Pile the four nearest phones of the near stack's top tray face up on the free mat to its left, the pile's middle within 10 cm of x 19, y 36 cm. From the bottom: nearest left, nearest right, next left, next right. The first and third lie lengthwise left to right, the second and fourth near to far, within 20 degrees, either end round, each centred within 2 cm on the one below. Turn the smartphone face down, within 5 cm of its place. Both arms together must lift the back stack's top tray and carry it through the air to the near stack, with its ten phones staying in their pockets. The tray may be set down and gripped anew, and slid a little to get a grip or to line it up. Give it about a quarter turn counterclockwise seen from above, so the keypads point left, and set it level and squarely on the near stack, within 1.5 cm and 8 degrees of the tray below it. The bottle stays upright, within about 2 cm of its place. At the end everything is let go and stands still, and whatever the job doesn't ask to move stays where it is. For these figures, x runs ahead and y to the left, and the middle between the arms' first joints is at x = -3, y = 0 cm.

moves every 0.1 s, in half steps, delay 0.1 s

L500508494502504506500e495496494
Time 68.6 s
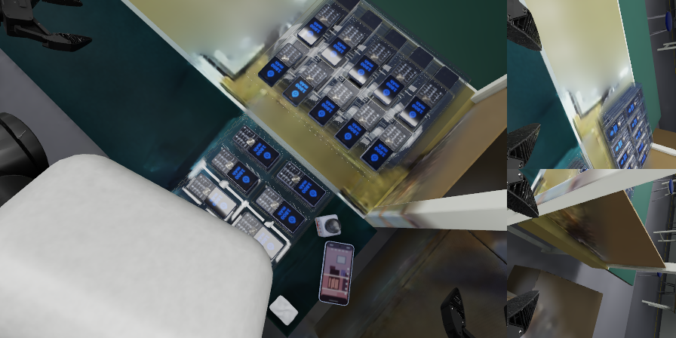C580 R611663218528557577594498467092e517659167 L410669365576560525533498406092e378647266

L503530479505512522500e482488479
L510558455509524539500e464472457
L520578428513538547500e450458440
L530590396513550547500e442442431
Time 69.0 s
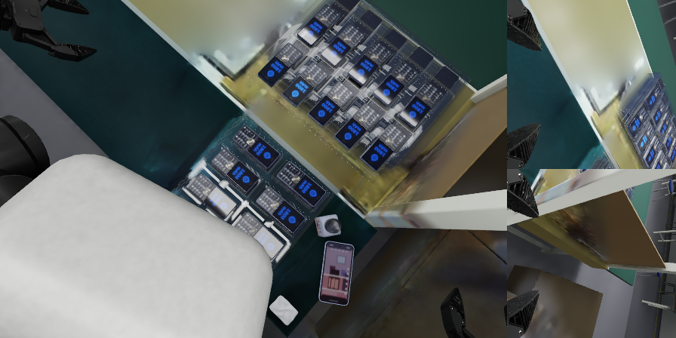C580 R611663218528557577594498467092e517659167 L411676360567572521521509403092e373643261

L540588370511556541500e441432430
L548578352507558530500e448426434
L550562348504554520500e455426444
L542544366501542510500e467438457
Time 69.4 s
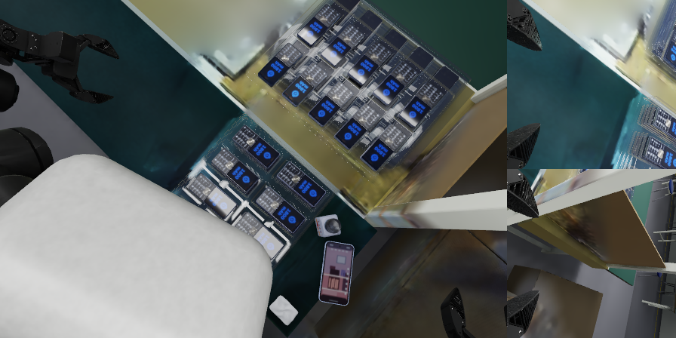C580 R611663218528557577594498467092e517659167 L419692336552585507480520404092e363631249

L525524408498526504500e480460473
L509510458497510503500e493482488
L501502489
hold
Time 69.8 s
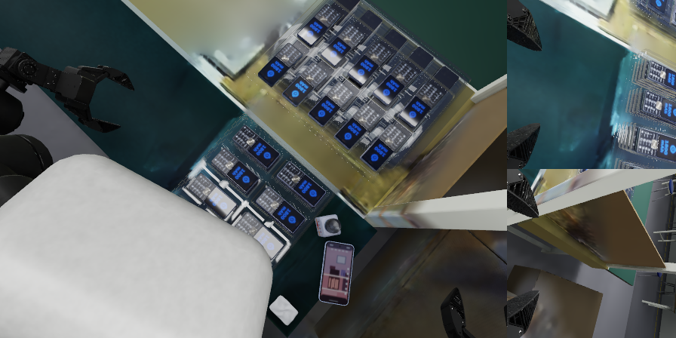C580 R611663218528557577594498467092e517659167 L424696321549587498464519408092e359623244

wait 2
L500512482498504501500e496492498
L506542435496516501500e487470490
L511574363490528501500e476444484
L506590286480534501500e471418478
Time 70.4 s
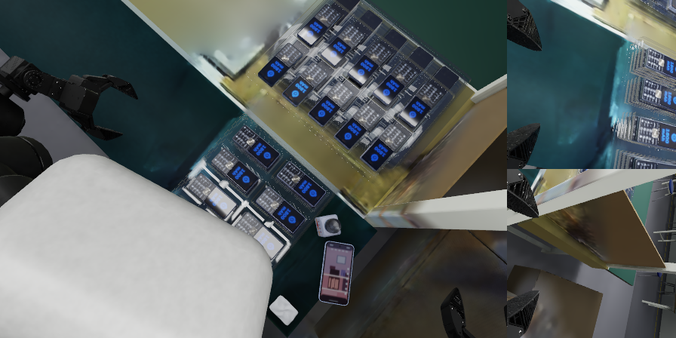C580 R611663218528557577594498467092e517659167 L425701313549587494458518411092e357619242

L502574222469538494500e469402476
L500532189462534485500e475396482
L494492197459526482500e481400487
L492464245463516484500e488416492
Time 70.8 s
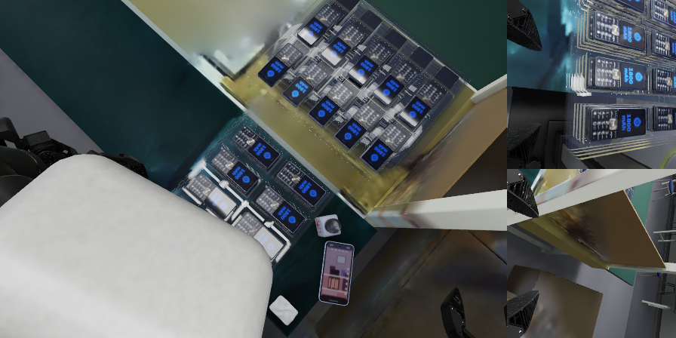C580 R611663218528557577594498467092e517659167 L427711260550580467438507422092e352602239

L493462336475508489500e495444497
L495480429489502496500e497474500
L496496483
hold
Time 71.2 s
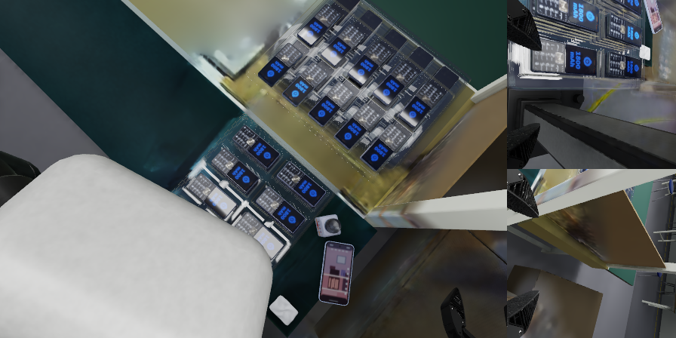C580 R611663218528557577594498467092e517659167 L426706233553571454434500425092e351591238

hold
hold
L506506492508500494466
L513512484515500487466
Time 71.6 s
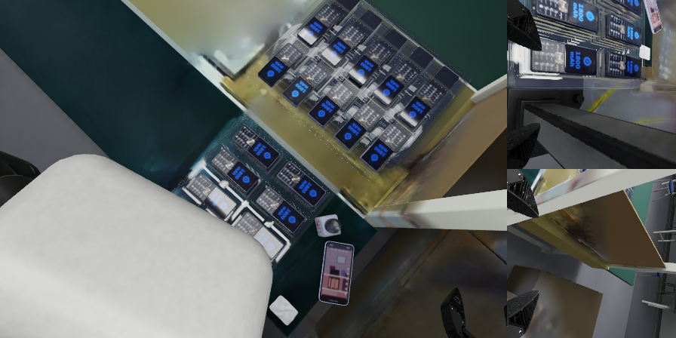C580 R611663218528557577594498467092e517659167 L426706233554571455434502425091e351591237

L518512477516500484471
L514510486511498488484
L515510487511498488500
L518514485515500487500
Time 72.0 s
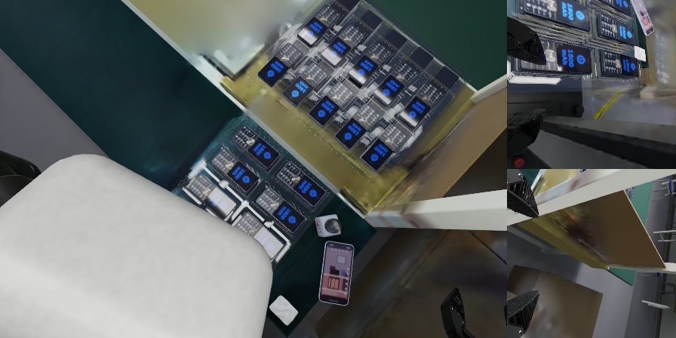C580 R611663218528557577594498467092e517659167 L429709229560570462435516426059e352592233

L520514480516500484500
L517510486511498488500
L514510486512498490500
L518510485516498484500e505510493
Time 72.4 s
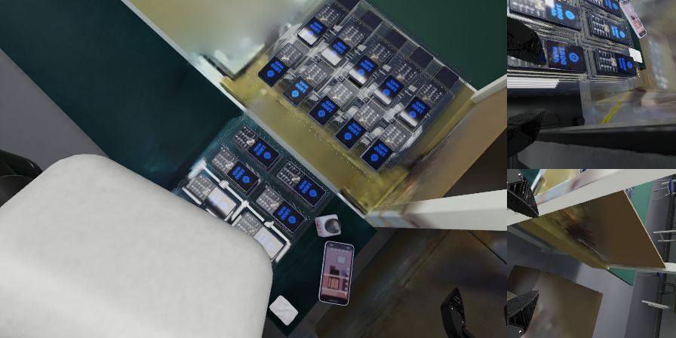C580 R611663218528557577594498467092e517659167 L432711226566568469436530429059e354594229

L520512480517498483500e503514497
L513512484512500490500
L509518492
L506526500
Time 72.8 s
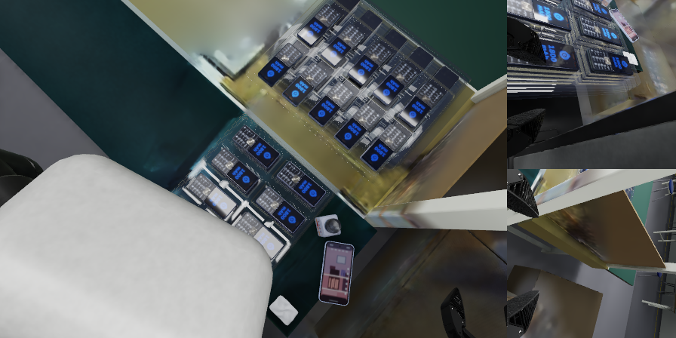C580 R611663218528557577594498467092e517659167 L435713223572565476440542432059e355596228

L503524503e496522517
L505512506e494514518
L505506506
L506506510
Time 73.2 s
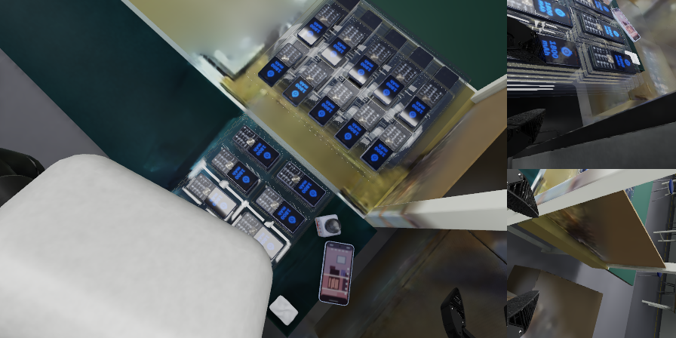C580 R611663218528557577594498467092e517659167 L435716223573564476441542432059e355599230

L507506515
L508506519
L508506519
L503506513
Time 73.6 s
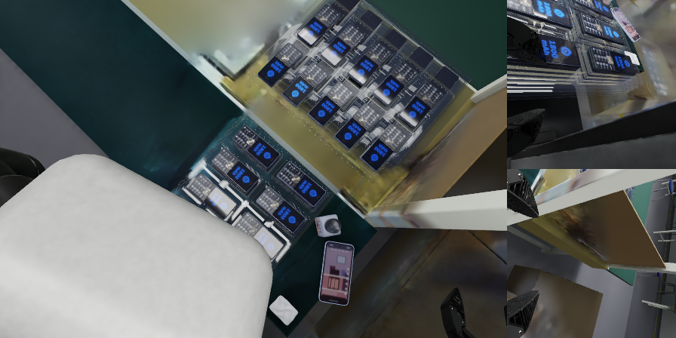C580 R611663218528557577594498467092e517659167 L436716223573564475440542431059e355600230

L499504508
L498492510e495490509
L498480510e492478509
L500480503
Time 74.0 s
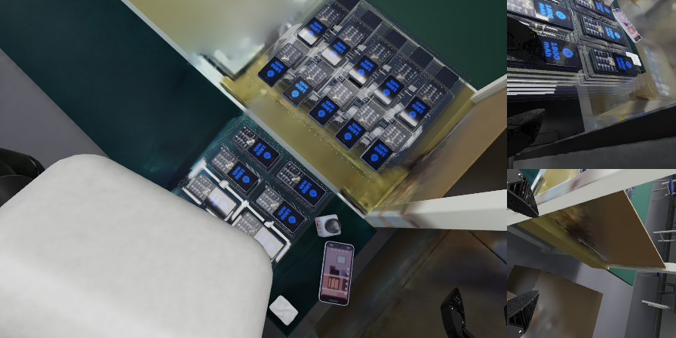C580 R611663218528557577594498467092e517659167 L436715224573564476440542432059e354599231

L501478502491500508500
L502474506482500515500
L506472508483500514500
L512484514486500512500
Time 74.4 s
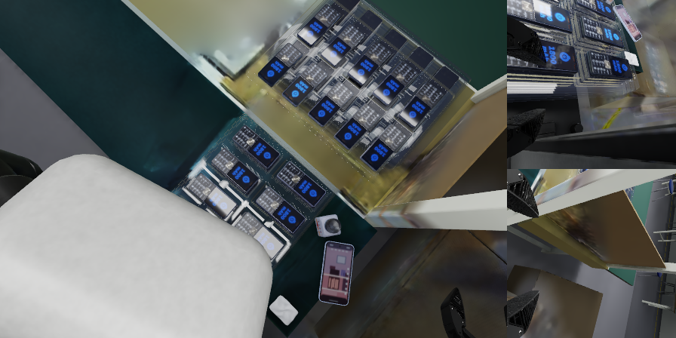C580 R611663218528557577594498467092e517659167 L436711224568567470438531428059e353595232

L515492518486500512500
L519494523488500510500
L522492523491500508500
L518494521492500506500
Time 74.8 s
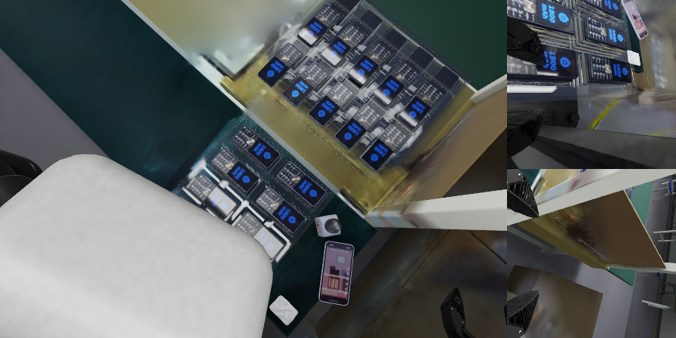C580 R611663218528557577594498467092e517659167 L438709226562570463435518426059e353595234

L518498519494500505500
L517502514495500504500
L519502510497500503500
L518502509495500504500
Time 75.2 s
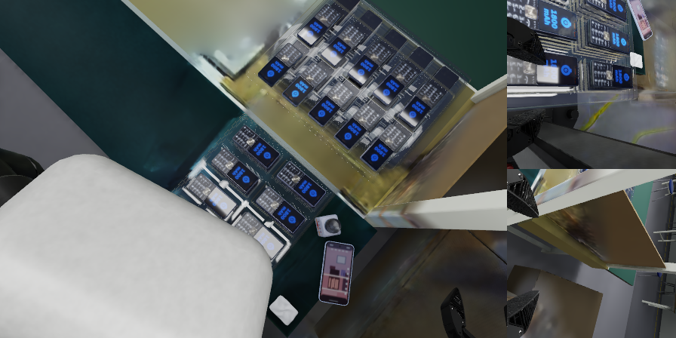C580 R611663218528557577594498467092e517659167 L441709229558571460435511425059e353598235

L516500510
L516500510498500501500
L512502505497500503500
L514500507496500501500
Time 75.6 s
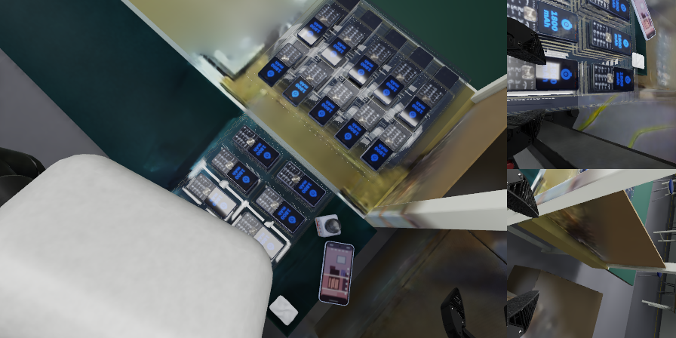C580 R611663218528557577594498467092e517659167 L443710230556571458434507425059e353601235

L514500507
L512502508498500501500
L512500505497500503500
L514500507497500503500
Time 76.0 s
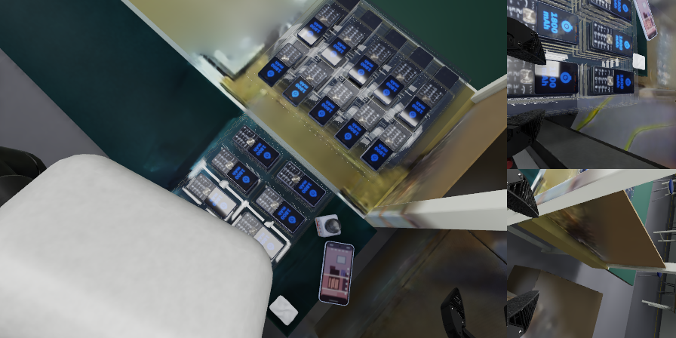C580 R611663218528557577594498467092e517659167 L444710231555571456434504425059e353603235

L514500507496500501500
L514500507
L512502508498498501500
L511502507497498503500
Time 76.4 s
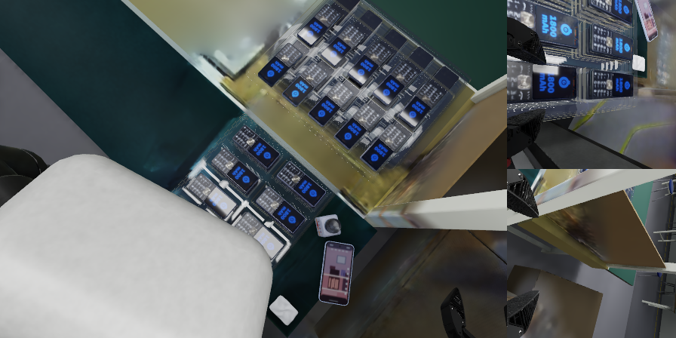C580 R611663218528557577594498467092e517659167 L446711232554571454434502425059e354606236

L511498504
L508498504
L504498502
L504498502
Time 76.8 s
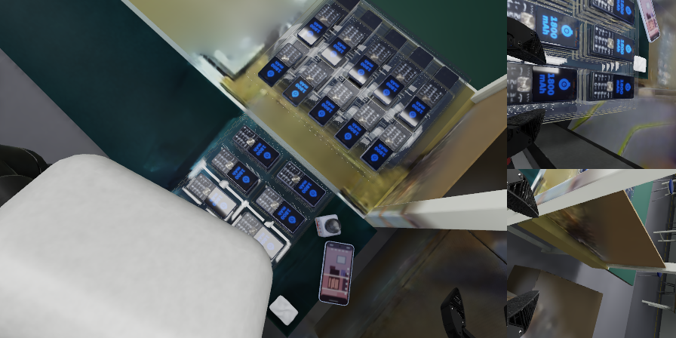C580 R611663218528557577594498467092e517659167 L447711232553571454434500425059e354607236

L504498502
L504498502
L504498502
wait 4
L500504500
L500508500
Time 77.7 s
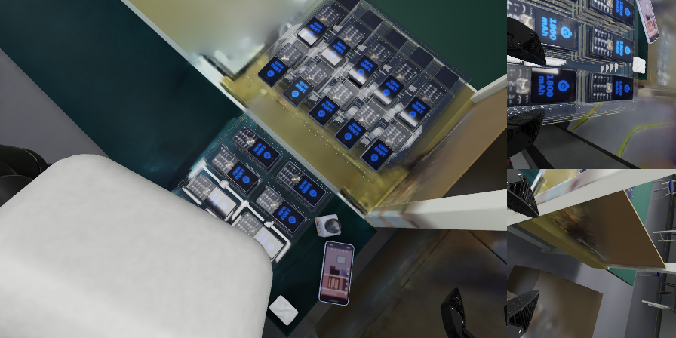C580 R611663218528557577594498467092e517659167 L447711233554571454434500425059e354607235

L500510500
L500510500
L500510500
L499510498
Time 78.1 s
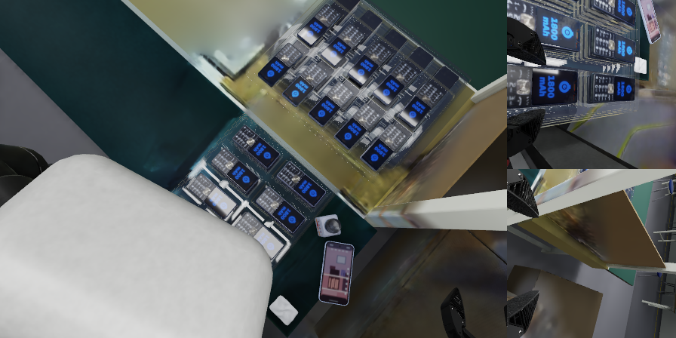C580 R611663218528557577594498467092e517659167 L447712233553571454435500424059e355608236

L499506498
L497506500
L498508501
L498508501
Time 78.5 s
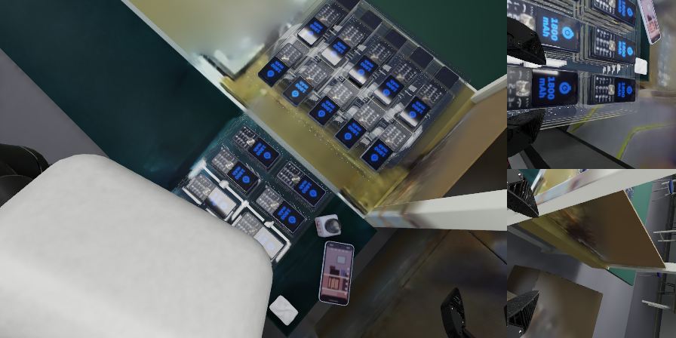C580 R611663218528557577594498467092e517659167 L448713233554571454435501424059e355609236

L497508503
L497506503
L497506503
L497506503
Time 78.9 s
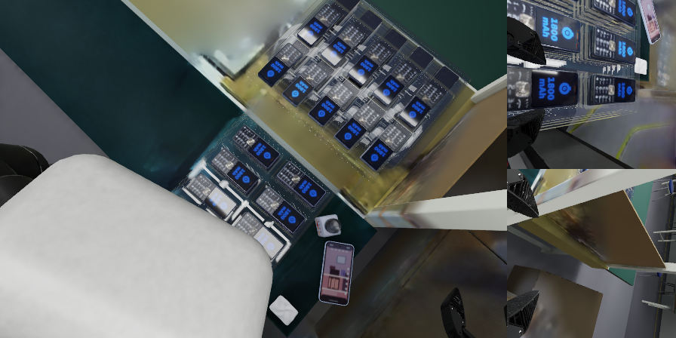C580 R611663218528557577594498467092e517659167 L448713233554570454434500425060e355610236

L497506503
L497506503
L497506503
L497506503
L497506503
L497506503
L497506503
L497506503
L496506501
L497506503
L494506500501500502480
L493506498501500502480
L494494500501500502483
L494482502501500502486
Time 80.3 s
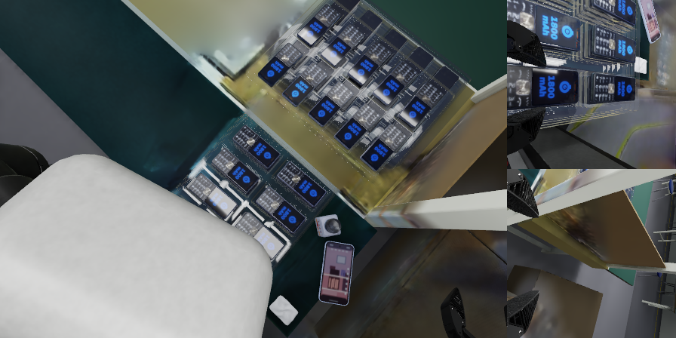C580 R611663218528557577594498467092e517659167 L448713233554570453434500425055e355609236

L496474501501500502486
L497470500500500500486
L497470500
L496482501
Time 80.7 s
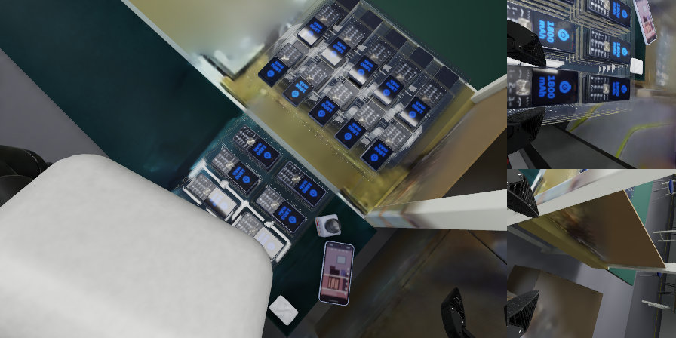C580 R611663218528557577594498467092e517659167 L448708233554571454434500425055e354606235

L497494500
hold
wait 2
L493502501497504500490e498504507
L482504510495514497490e496518527
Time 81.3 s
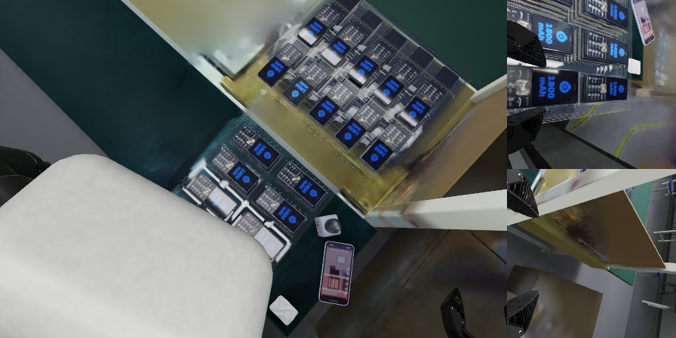C580 R611663218528557577594498467092e517659167 L447706233553570453434500425055e354605236

L467504533492524491490e492532553
L454502567493528488490e492542575
L450496605498530486490e495542588
L456486631504528483490e499540592
